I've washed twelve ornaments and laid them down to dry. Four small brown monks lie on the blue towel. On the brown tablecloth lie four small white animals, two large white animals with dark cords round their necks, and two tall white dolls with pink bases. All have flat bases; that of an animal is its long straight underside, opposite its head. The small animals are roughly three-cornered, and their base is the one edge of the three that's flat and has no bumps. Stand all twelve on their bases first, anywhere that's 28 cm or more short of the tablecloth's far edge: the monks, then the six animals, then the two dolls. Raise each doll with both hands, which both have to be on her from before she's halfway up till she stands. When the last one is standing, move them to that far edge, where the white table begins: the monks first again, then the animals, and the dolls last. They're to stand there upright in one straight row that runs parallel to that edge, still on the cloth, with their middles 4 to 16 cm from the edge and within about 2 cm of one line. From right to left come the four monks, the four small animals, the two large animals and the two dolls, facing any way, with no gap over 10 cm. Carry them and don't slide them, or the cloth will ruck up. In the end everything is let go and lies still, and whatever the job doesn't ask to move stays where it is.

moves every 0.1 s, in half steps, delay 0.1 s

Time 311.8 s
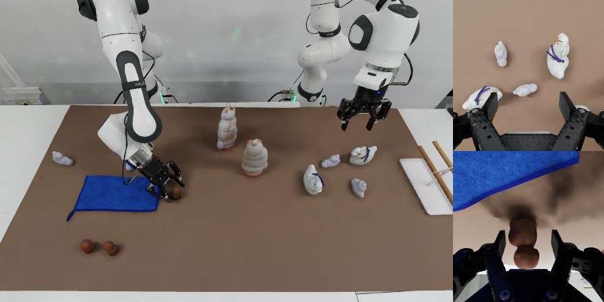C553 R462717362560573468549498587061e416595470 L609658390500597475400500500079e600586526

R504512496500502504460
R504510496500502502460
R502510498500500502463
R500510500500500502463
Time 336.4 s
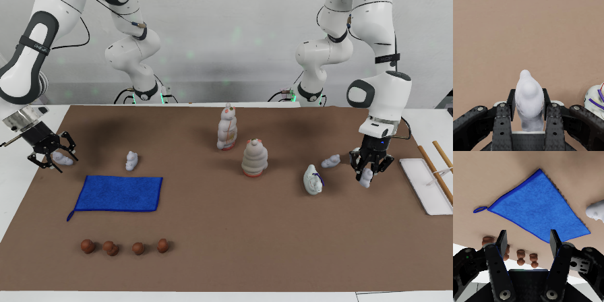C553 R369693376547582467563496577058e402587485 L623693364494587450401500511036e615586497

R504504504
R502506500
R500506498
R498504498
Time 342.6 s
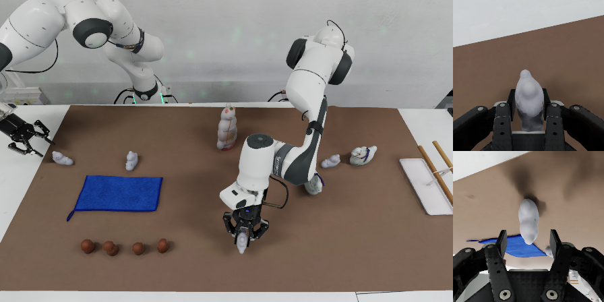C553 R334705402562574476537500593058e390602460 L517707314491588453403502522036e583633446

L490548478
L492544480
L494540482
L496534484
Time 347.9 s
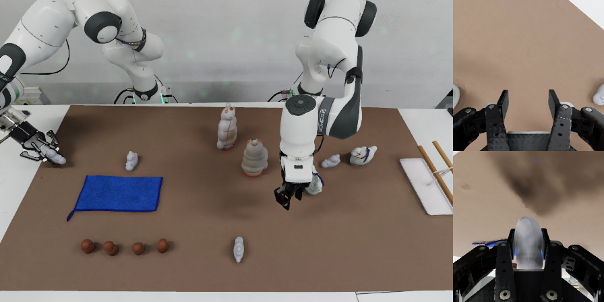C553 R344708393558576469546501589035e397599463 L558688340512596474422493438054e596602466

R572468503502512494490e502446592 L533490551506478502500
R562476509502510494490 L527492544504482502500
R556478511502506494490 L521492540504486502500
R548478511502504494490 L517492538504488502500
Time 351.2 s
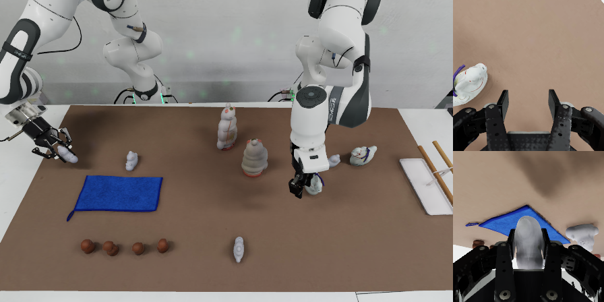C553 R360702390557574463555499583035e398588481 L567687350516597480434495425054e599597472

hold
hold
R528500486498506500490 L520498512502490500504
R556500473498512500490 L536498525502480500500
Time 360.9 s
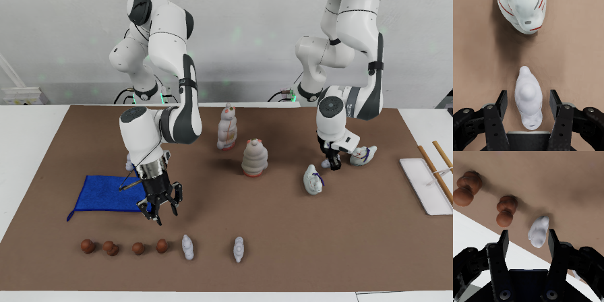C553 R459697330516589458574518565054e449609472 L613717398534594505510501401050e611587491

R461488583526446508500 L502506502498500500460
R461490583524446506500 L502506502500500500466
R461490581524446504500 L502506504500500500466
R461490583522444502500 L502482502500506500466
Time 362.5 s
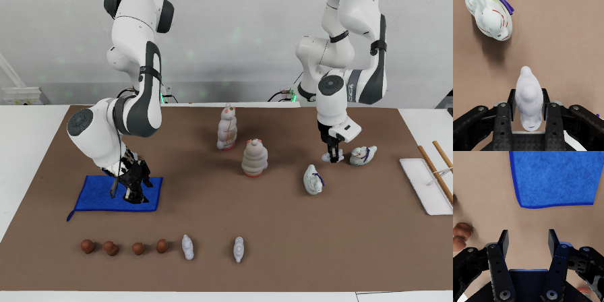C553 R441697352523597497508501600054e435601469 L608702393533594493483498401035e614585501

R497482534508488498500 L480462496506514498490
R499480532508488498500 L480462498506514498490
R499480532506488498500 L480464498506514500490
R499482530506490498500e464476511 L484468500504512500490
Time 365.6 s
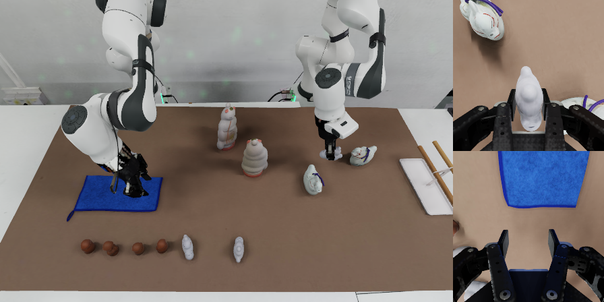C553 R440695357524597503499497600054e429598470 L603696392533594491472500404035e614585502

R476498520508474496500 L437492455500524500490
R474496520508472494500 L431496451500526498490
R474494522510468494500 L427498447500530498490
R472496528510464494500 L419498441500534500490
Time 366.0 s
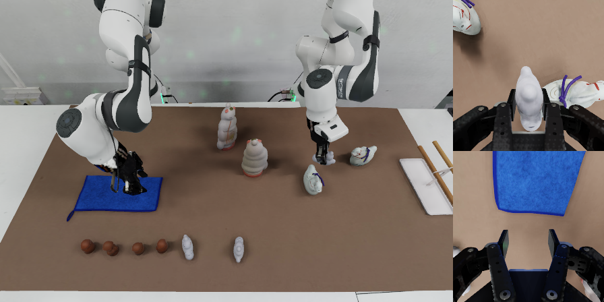C553 R436696361524597510487493599054e428598470 L594695386531594486460500409035e611586498

R476496518508472494500 L437498453502526500490
R476496520508472492500 L435498451502526498490
R476496522510468492500 L429498447500528498490
R472496528512464490500 L417496441500534500490
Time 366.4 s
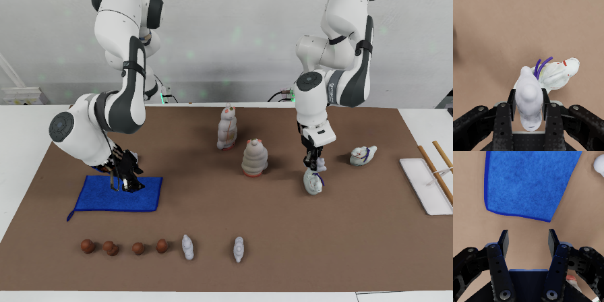C553 R433696365524596517473490596054e427598468 L585695379529594482446500416035e608587493

R478496518508472492500 L433496453500526500490
R476498518508472490505 L433498451500526500490
R474498522510468490505 L429498447500528498490
R472498528512464488500 L417496443500534500490
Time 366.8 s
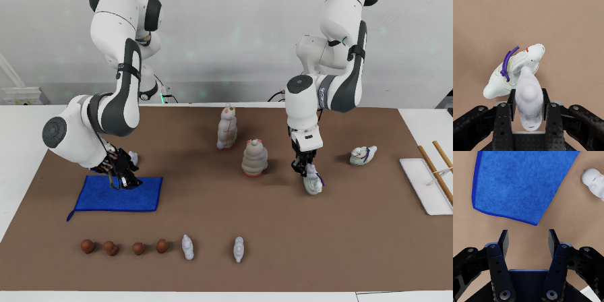C553 R430696368524594524461487591057e426599467 L575695372526594478435500424035e604589488

R476496520508472490500 L433498455500526500490
R476498520508472488500 L429498451500526500490
R476498524508468486500 L427498447500528498490
R472498528510464484500 L415496441500534498490
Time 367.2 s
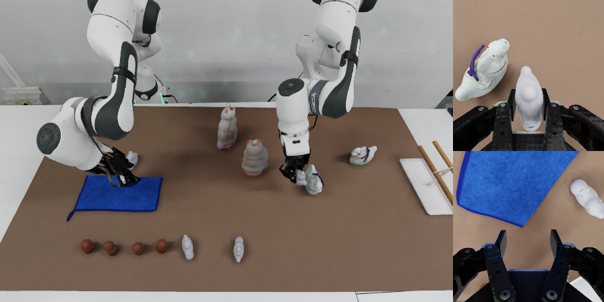C553 R426696372524592531448485584059e425600465 L566695366522594474424500435035e601591483

R478498520508472488500 L431498453500526500490
R476500520508472486500 L429500451500526500490
R476502524510470484500 L427500447500530500490
R472504528512466482500 L417496441500534500490
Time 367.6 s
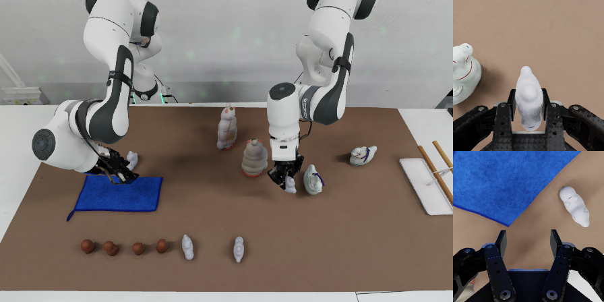C553 R423697376524589538437485576059e423601463 L556695359518594471416500446035e597594478

R476502520508474486500 L433496451500526500490
R476504520508474484500 L437498441500526500490
R476504524510470482500 L439500431500528500490
R471506530510466480500 L435500419500534500490
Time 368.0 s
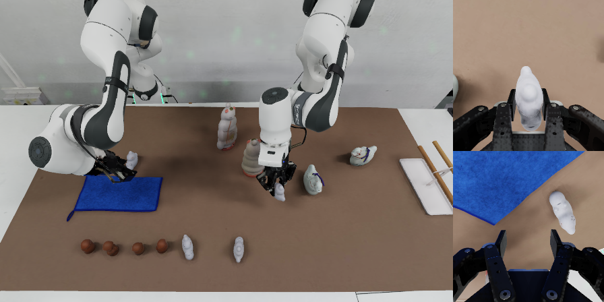C553 R419699379524586544427486567059e422603460 L547695352514594469409500459035e594598472

R478504520508474484500 L449500435500524500490
R476508520508474482500 L459504425500526500490
R476510524510472480500 L469504415500528500490
R471514530512468476500 L472502404502534500490
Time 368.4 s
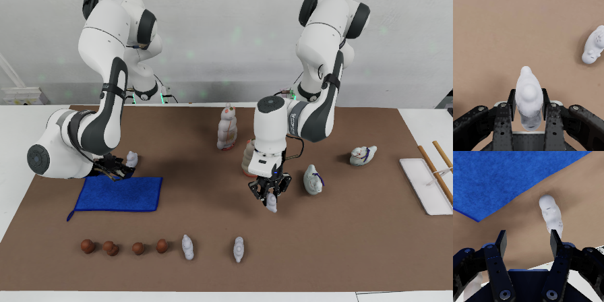C553 R416701383524583550419488557059e421605458 L541696343510594467404501473035e591604465

R476508522510474480500 L477500422502524502490
R476510522508474480500 L483508420502524502490
R474512524508472478500 L485512418502526500490
R471514530510470476500 L488516408502532500490
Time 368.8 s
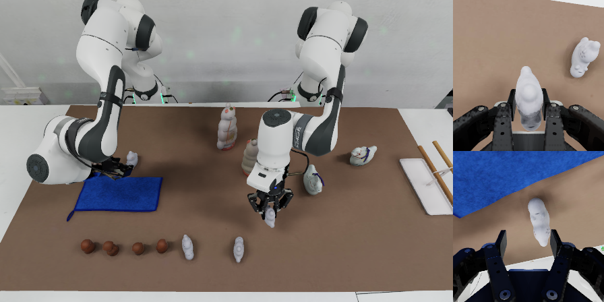C553 R412704387523579557412493546059e420607455 L539697331505594466401500488035e590612457

R478508522510476480500 L487512428502524500490
R486502512506484484500 L487530432500514502490
R494494504504490488500 L487548438
R498490500502492490500 L487558440
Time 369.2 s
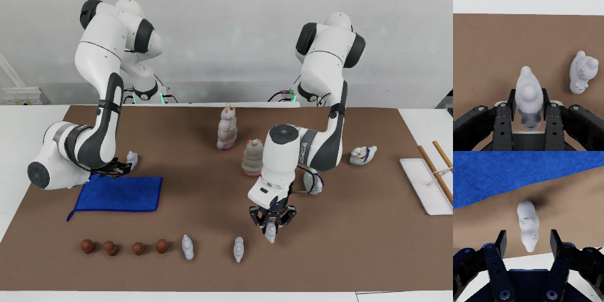C553 R409707390523576562408497538059e420609453 L539701321501594465400501499035e590621450

R500486500502494492500 L487546452
R500488500502494492500 L489544460
R498492500502496494500 L491538468
R496496500 L492532476
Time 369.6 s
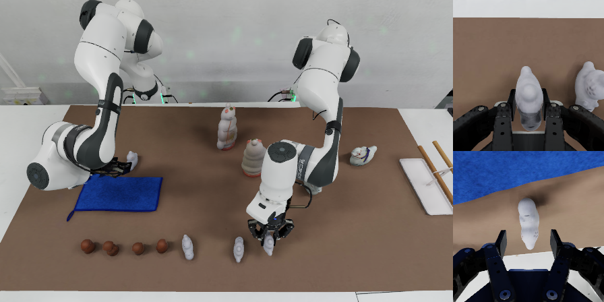C553 R409706390523575562407499536059e419609453 L538710315501594465400500500035e588631445

L494526480
L496522486
L496518490
L496514492
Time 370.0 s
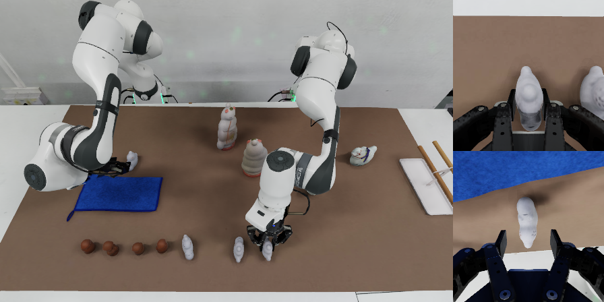C553 R408705390524574563406500535059e418610452 L538715313500594466400500500035e587636443

L496512492
L496512492
L496508492
L494508492
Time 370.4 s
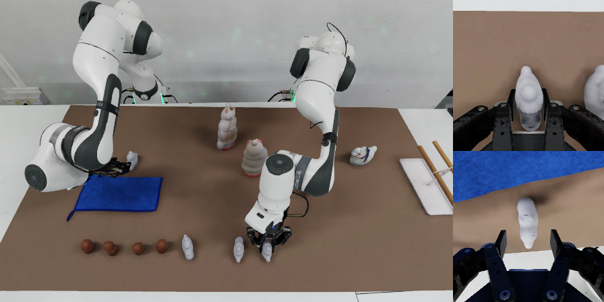C553 R408706390523574563406500535059e419610452 L538718313501594466400501500035e587637442

L496512494
L496512494
L496512494
L496512494
L496512494
L496512494
L496512494
L496512494
L496512496
L498512498
L498512500
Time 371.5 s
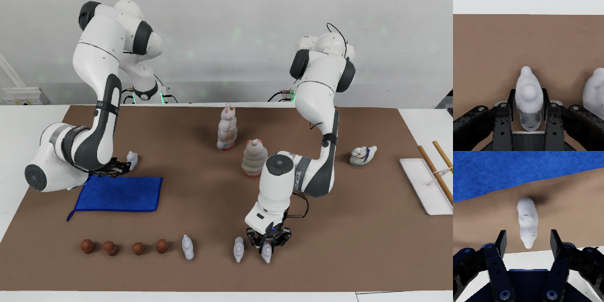C553 R408706390523574563406500535059e419610452 L538718312500594465400500500034e587638442

L498512502
L498512502
L498512502
R510520520 L500506502502500500519
R517540540500498500500 L500500504502500500519
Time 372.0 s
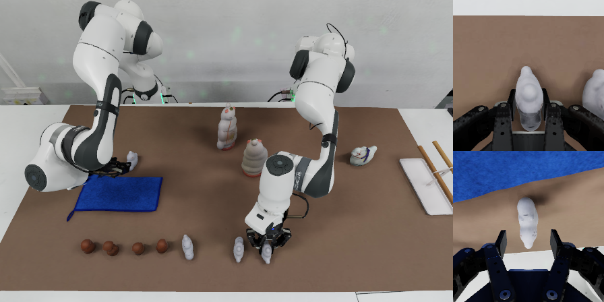C553 R409706390523574563406500535059e419610452 L538718311500594465400500500034e587639441

R521556552 L500498504502500500519
R521562558 L500494504502500500513
R517552552 L498464506
R513540544 L498436510
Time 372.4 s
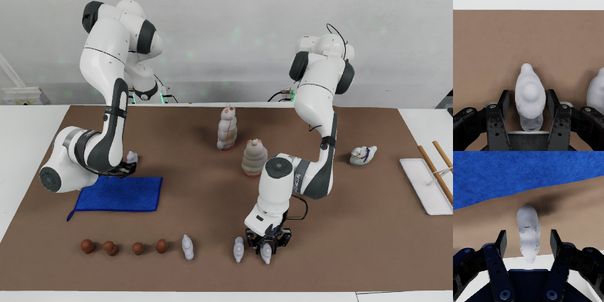C553 R411714395522573565406498534059e421610453 L538720311500594466400500500053e587640441

R509526532494500496500 L502410520
R508516524494500494500 L507388530
R508510520494500494500 L511390536504502498500
R506504514494500494500 L531398557508508496500
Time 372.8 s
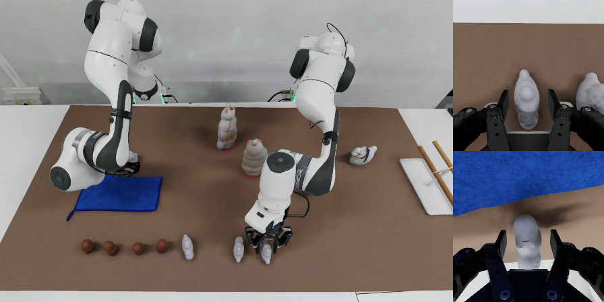C553 R412718399521573565406497534059e422609454 L537713310499593464400499500053e588637442

R506502510494500494500 L547410571508512494500
R506500508494500496500 L563418583510516494500
R508498508494500496500 L555432579510512496500
R508500508496500496500 L561440585508514496500
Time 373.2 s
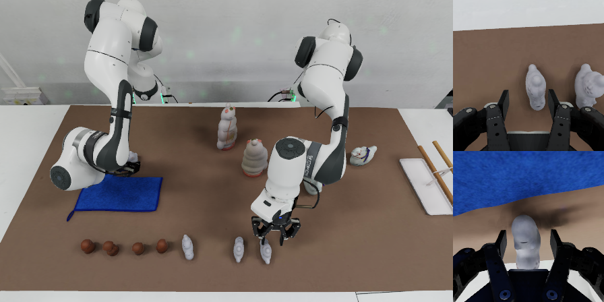C553 R412719400521573565406497534059e422608455 L542702314499594466400501506053e591627446

R506498508496500496500 L566450591508518496500
R504498506 L574454597508522496500
L565460587506518496500
R502500500500500498460 L566460591506518496500
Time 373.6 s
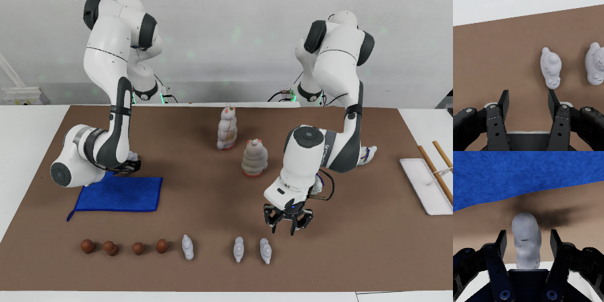C553 R412718401522574563406499534059e422607456 L550698321497595469401502515053e597616451

R502502498500500500460 L568462595504520496500
R502504496500500500460 L574462599504522494500
R502504496500500500460 L565466589504518496500
R502504498500500500465 L566466593504518496507
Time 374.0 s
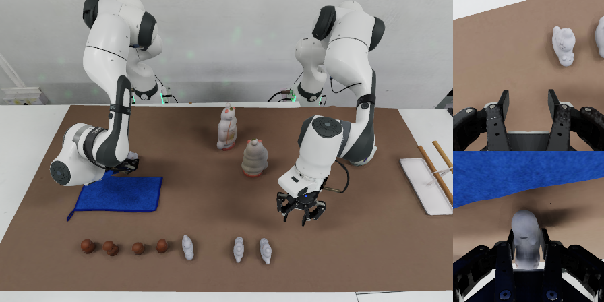C553 R412718401523574563406500534035e422606457 L559696329495596471403503526053e603608457

R502504498500500500465 L568470595504520496507
R502504498500500500465 L574472601504522496507
R502504498 L563474589502518496500
R502504498 L564474591502518496505
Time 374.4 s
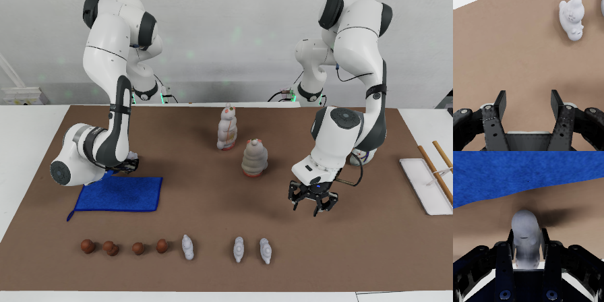C553 R412718401523574563406500534035e422606457 L569694336493596474407503536060e607601464

R502504498 L566476595502520496505
R502504498 L574478601504522494505
R502504498 L563478589502518494500
R502492498500496500490 L564478591502518496505
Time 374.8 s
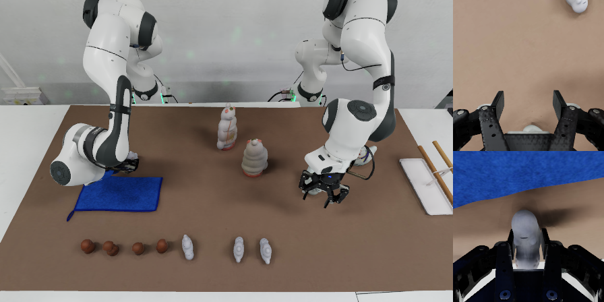C553 R412718401523574563406500534035e422606457 L578694344491597477411503545065e611596470

R500482498500492500490 L564478593502520496505
R500470498500488500490 L572480599502522496505
R498468498500488500490 L561480587500518496500
R494464500502480502490 L562480591500518496505
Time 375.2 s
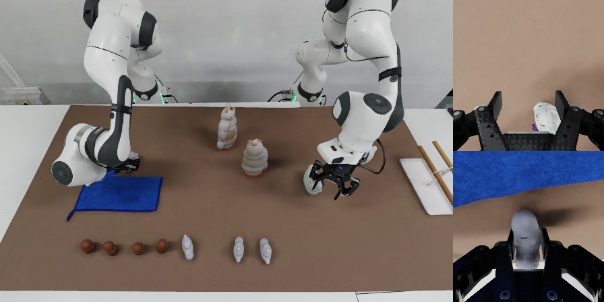C553 R414718401522574563405501532035e422606457 L588694352489597479416502555070e613593477

R490460502502472502490 L564480593500520496505
R488458504504466502490 L572482599502522496505
R490460502504472502490 L561482589502516496500
R492454500504472502490 L562482593502516496506
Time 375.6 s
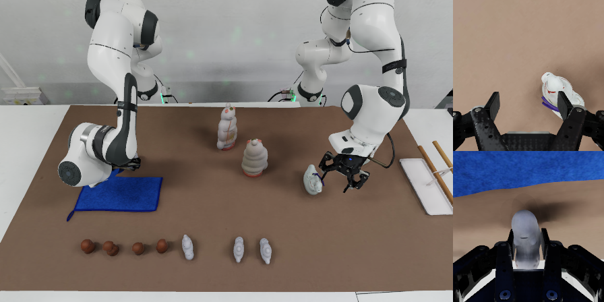C553 R414716400514575565402501519035e423606457 L597693359487597481423502564075e614590484

R494448498504470502490 L564480597502518496506
R494444496504468502490 L568482601504522496505
R496448498502474502490 L558480593504518496500
R498452494502476502490 L553482589504514498504
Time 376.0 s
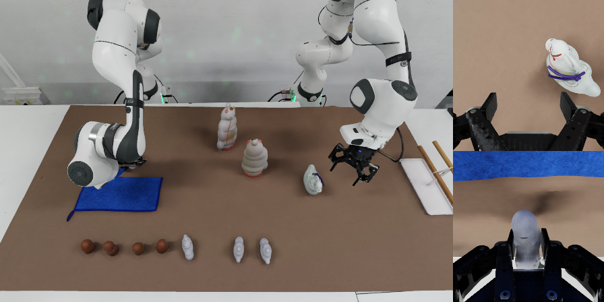C553 R414712400504575566400501505035e425606458 L607693367486598483430503571081e615588490

R498456494504478502490 L541482581502512498505
R498458494504480502490 L537484577502512500500
R498462494504484504490 L531486573502510500500
R496466494504486504490 L527486568502508500500
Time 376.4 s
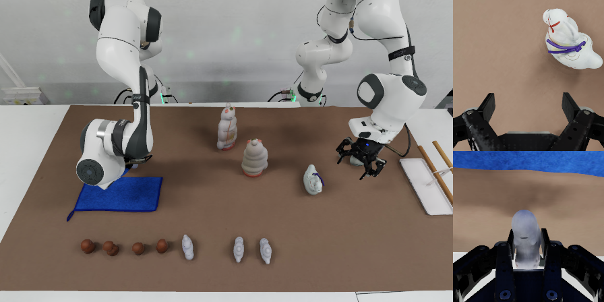C553 R416709398498575566400502494035e426605459 L614693373486598484435503576085e615586494

R494468496504488504490 L521484562502506498500
R490470496504490504490 L515484560502506498500
R490470496504490504490 L513484558502506500500
R490472496504490504490 L513484558502506500500
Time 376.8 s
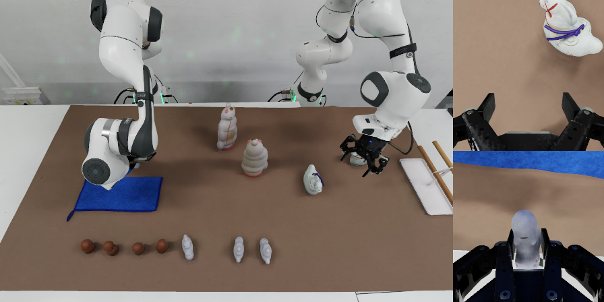C553 R418708397494575566401502489035e427605459 L617694376485598485438503578085e615586496

R490472496504490504490 L515484556
R490474498504492506490 L511484554
R488476500506494506490 L505482550
R486476502506496506490 L501482546
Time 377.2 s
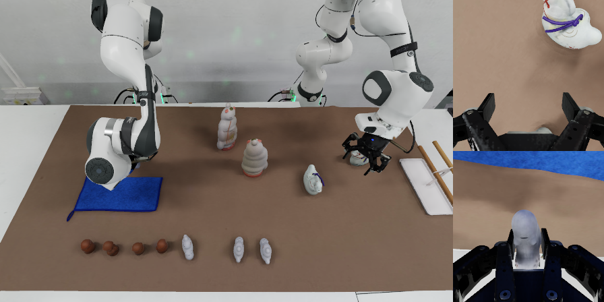C553 R419707397492576565401502486035e427605459 L619694377485598485440503580085e616586497

R484478502504498504490 L499482544
R484480500504498504490 L499484544
R486482498 L499484544
R488488498 L499482538
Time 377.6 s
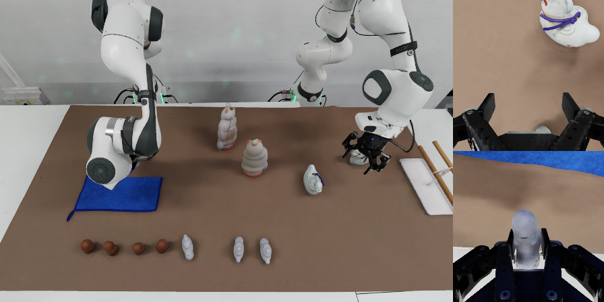C553 R418705397490575566401501485035e427605459 L619694379485598486440502580085e615585498

R492494498 L500480526
R494500498 L500482514
L500488504
L500496498
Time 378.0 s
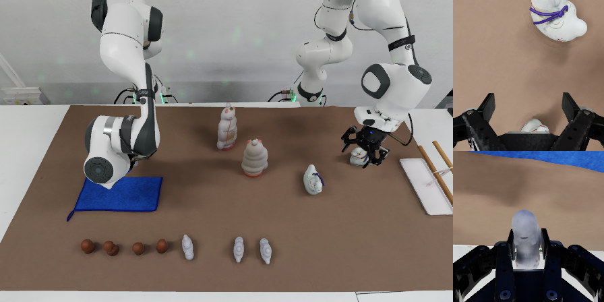C553 R417703397490574566401500485035e427605459 L619692384485598486440502580085e614585503

L500502494
L500504492
L500504492
L500504492
L500504492
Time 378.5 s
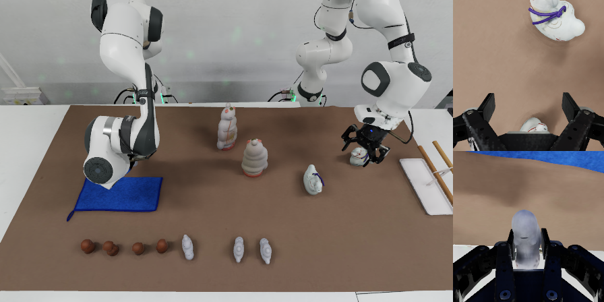C553 R417704397490574566401500485035e427605459 L619691384485598486440502580085e614585504

L500504492
L500504492
L500504492
L500502490
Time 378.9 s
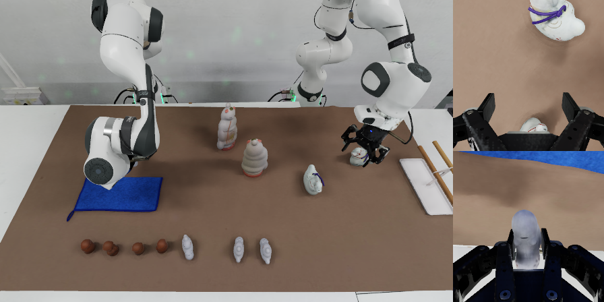C553 R417704397490574567401500485035e427606459 L619691384485598486440502580085e614585504

L500500492
L500498494
L500498496
hold
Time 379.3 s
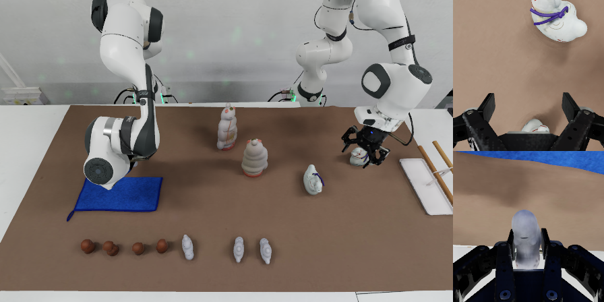C553 R417704397490574566401500485035e427606459 L619692383485598486440502580085e614585503

hold
hold
R512496492500490500490 L524504520502508500500
R522492482500478500490 L547508539502514500500
R532490477500470502490 L565512557502520500500
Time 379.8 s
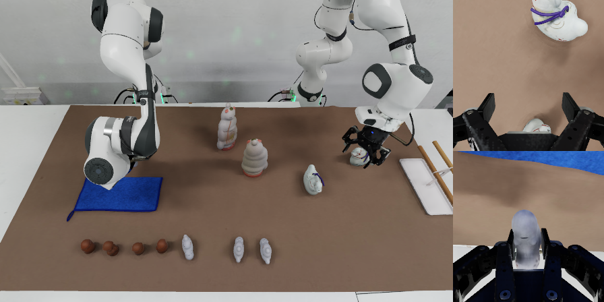C553 R417704396489574566402501483035e427606459 L620692383485598486441502581085e615585503

R528492478500474504490 L555510557502516500500
R530494477500472504490 L553510565502516502500
R528494474502470504490 L551508571502518502500
R530494473500466504490 L557508579500520502500
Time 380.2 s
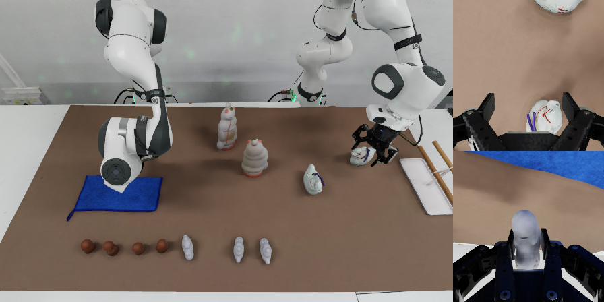C553 R422703393481574564405502470035e430608458 L631695388483598489449501586085e616585503

R524496476500472504490 L545504571500514500500
R526496476500472504490 L545506573500514500500
R528496474500470504490 L547508575500516502500
R532496471500466504490 L555512581500518502500
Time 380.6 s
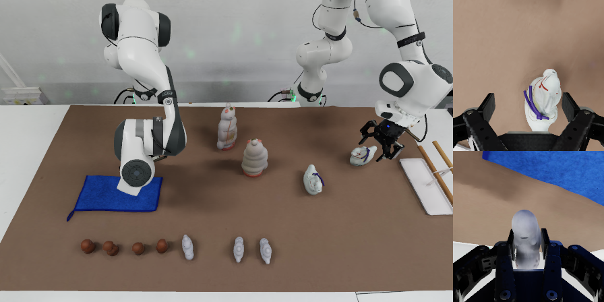C553 R426703389472574561410502456035e433610457 L640697396482598491457500590085e617584506

R526496476500472504490 L545508569500514500500
R535498469500464504490 L523500552500510500500
R543498461500456504490 L501494536
R553500453498448504490 L492490526
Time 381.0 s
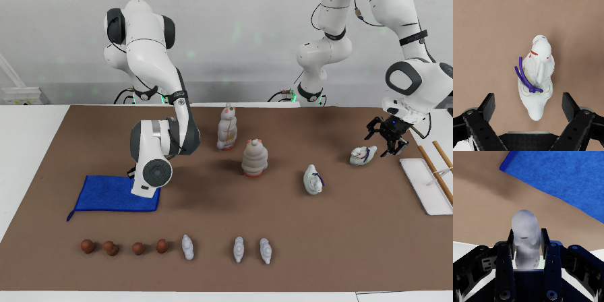C553 R431703385462574555419502442035e436613457 L648700402480598492463500593085e618584507

R561502447498444504490 L490490524
R563504443496442502490 L490492524
R563504441496442502490 L492492522
R561504439496442502490 L496494516
